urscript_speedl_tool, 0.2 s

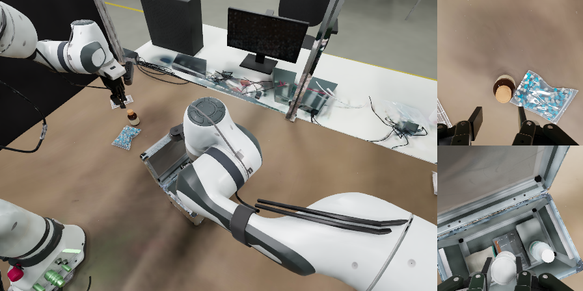R -57 594 335, -10 97 21, 88 -1 47, 32. L -445 650 718, 0 100 0, 16 0 -99, 49. Camera 792, 0 81 59, 100 0 0

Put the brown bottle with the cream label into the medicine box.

speedl(in_tool([-0.028, -0.004, 0.147, -0.03, -0.01, 0.03]), a=5) # right
rq_move(255) # right
speedl(in_tool([0.019, 0.003, 0.090, 0.00, 0.00, 0.00]), a=5) # left
rq_move(103) # left
